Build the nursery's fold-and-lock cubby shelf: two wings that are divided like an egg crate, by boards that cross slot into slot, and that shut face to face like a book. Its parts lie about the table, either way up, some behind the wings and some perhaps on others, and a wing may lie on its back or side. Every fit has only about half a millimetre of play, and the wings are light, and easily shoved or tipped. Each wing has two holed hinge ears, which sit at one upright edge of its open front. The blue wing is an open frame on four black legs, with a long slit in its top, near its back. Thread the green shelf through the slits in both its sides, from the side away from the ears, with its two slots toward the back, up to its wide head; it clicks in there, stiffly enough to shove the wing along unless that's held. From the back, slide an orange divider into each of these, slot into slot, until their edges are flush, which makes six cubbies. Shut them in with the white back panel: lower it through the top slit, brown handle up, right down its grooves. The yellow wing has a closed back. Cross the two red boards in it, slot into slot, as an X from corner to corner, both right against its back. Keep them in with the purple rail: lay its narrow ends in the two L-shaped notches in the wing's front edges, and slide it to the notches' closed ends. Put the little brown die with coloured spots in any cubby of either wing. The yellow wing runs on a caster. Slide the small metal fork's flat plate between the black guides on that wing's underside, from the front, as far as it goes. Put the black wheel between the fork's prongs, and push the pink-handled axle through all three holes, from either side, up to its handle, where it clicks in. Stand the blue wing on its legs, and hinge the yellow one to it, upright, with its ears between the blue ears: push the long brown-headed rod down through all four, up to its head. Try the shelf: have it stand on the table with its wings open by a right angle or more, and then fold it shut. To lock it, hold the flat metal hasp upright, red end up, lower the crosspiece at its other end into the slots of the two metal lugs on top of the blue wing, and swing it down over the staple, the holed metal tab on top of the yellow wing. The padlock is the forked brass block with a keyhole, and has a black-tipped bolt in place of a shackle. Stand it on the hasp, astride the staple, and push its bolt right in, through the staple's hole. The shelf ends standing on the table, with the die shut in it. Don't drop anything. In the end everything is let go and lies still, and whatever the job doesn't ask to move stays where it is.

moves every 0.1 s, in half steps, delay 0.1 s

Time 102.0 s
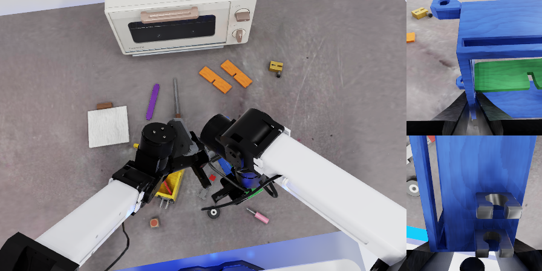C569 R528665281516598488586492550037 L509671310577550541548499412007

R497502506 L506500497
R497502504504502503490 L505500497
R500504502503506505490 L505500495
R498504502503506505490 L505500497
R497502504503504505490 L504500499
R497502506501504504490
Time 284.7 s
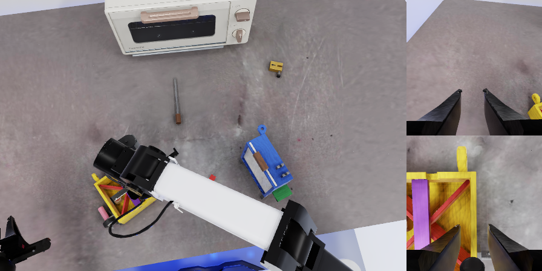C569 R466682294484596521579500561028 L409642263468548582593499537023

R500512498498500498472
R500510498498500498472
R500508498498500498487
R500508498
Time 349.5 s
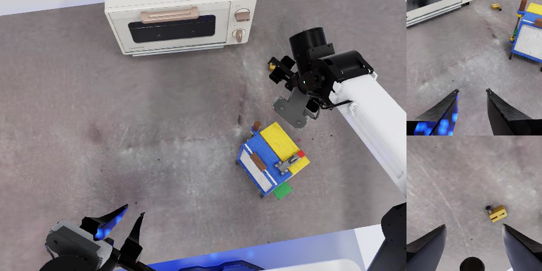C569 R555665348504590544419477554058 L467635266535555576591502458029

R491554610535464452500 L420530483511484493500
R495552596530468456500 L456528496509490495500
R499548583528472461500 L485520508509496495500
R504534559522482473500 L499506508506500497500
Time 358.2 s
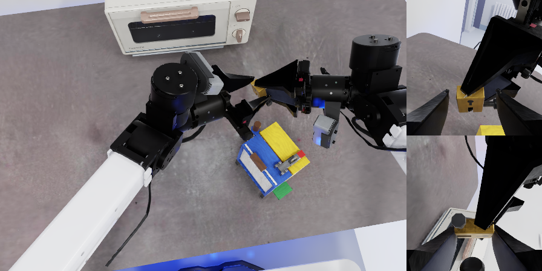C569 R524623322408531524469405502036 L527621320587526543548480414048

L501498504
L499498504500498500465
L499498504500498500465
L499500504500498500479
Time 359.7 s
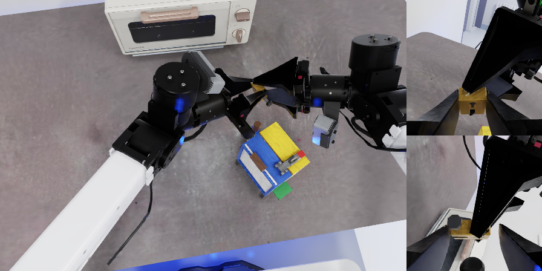C569 R524623322408530523469405501051 L527621321586526543549480415026

hold
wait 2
R521496495
R542488490
R563482480492512511500 L488494484502498502490
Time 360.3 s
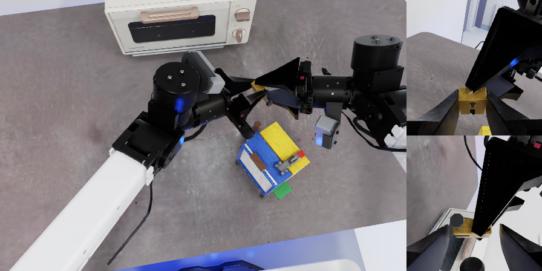C569 R526623322408531524469405502052 L527621321586526543549480415026

R574480474485524520500 L476492470501498506490
R573486470476536531500 L508500441502498518490
R567494469469544536500 L543514419502496529490
R563498470468548540500 L577536412502496533490
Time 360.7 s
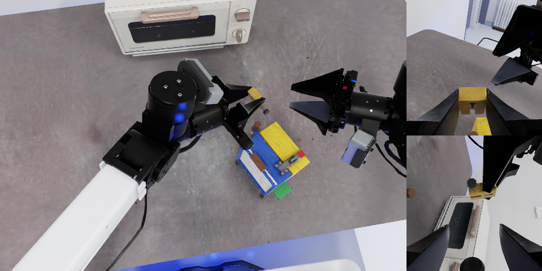C569 R541621316410522538484403517052 L527620313584531545552484416026

R562498474468550542500 L588546419502496533490
R562500476468550542500 L574558446502492531490
R562502474466552542500 L563568454500492526490
R560504472466552542500 L536566475500492518490
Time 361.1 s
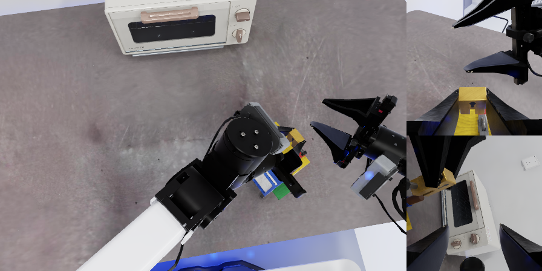C569 R552623309421511561516409537052 L544628297576546546554495416026

R560508472466552542500 L516556490500494512490
R560514472466552542500 L501538504501496504490
R560518472466552542500 L501526504
R561522470464552541500 L501512504
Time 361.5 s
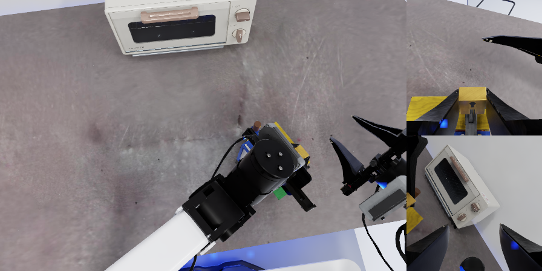C569 R563625303442508581551425543052 L547638294571551548556499417026

R561524470464554541500 L502504502
R561528470464554541500
R561530470464554541500 L500504502
R561532470464554541500 L500504502
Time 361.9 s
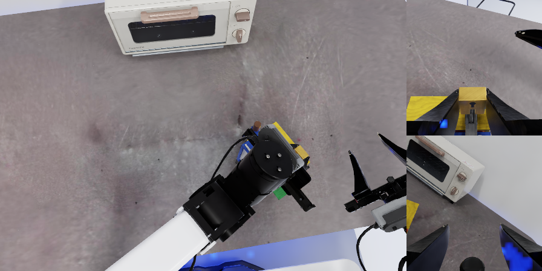C569 R574629296468516594580451535052 L548638294572551548556499417026

R561528470466554542500
R558528474468554540500
R556532475469552538500
R549532483473548535500
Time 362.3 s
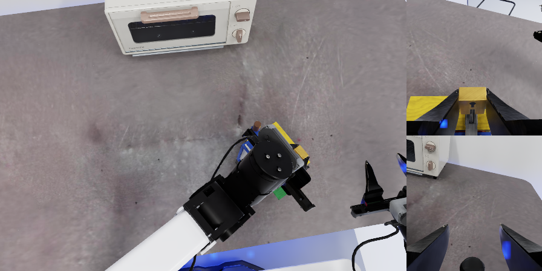C569 R584636291494534594597480513052 L548639295572551548556499417026

R540532491478542531500
R528526502485532520500
R519520507490524513500
R511504506497514506500
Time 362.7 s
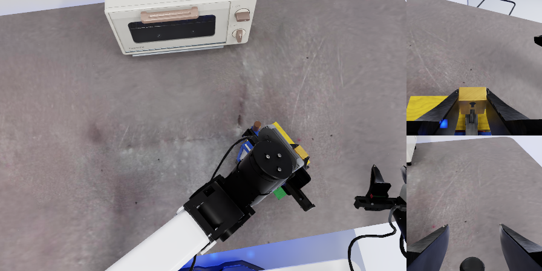C569 R590644289508549587600498492052 L548639295572551548556499417026

R508494503502508502500
R506490503
R506490503
R506488503
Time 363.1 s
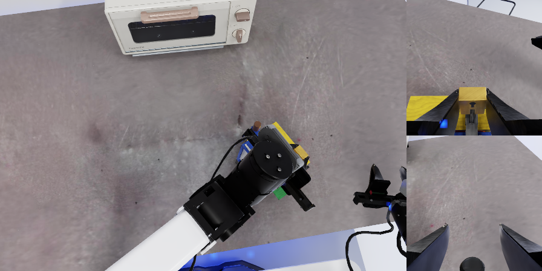C569 R591645290510551586599501488052 L548639295572551548556499417026

R504488503
R504490503
R504492503
R502494502
hold
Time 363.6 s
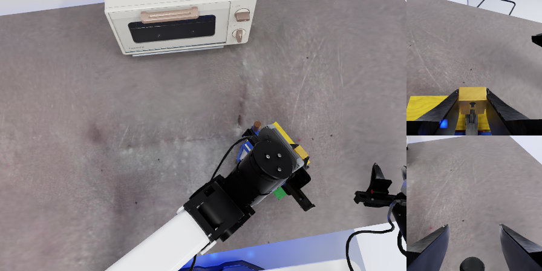C569 R591644290511549586599500488052 L548639295572551548556499417026

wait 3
L500506500500500502490
L500512502
L500510502
L500506500
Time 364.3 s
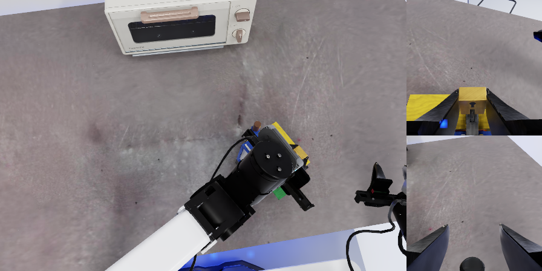C569 R592644290511549586599500487052 L547640295571551548556499417026

L500504500
L500506500
L500506500
L500510500
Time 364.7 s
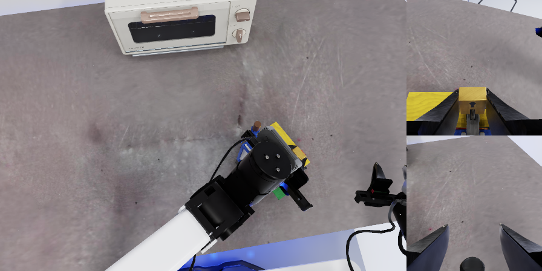C569 R592644290511549586599500487052 L547641295571551548556499417026

L500512500
L502512500
L502510500
L502504500
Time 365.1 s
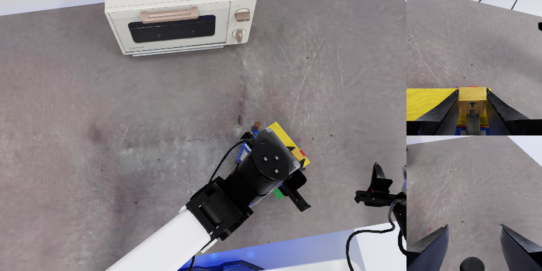C569 R592644290511549586599500487052 L547644295571551548556499417026

hold
hold
hold
L500502498500500502531
